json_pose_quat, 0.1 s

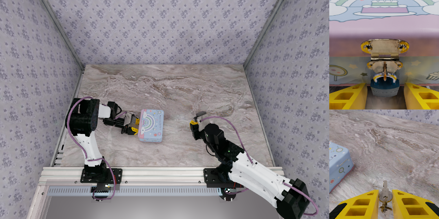R 230 -157 149, 83 38 -40, 42 -91 1, 13. L 264 140 12, -6 -91 -41, -100 6 1, 39. Camera -164 -8 945, 50 0 -86, 0 -100 0
{"right": {"position": [0.230, -0.157, 0.149], "rotation": [0.115, -0.817, -0.181, -0.536], "gripper": 0.013}, "left": {"position": [0.264, 0.140, 0.012], "rotation": [0.396, 0.577, -0.612, 0.369], "gripper": 0.039}}

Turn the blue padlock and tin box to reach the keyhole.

{"right": {"gripper": 0.000}, "left": {"gripper": 0.033}}
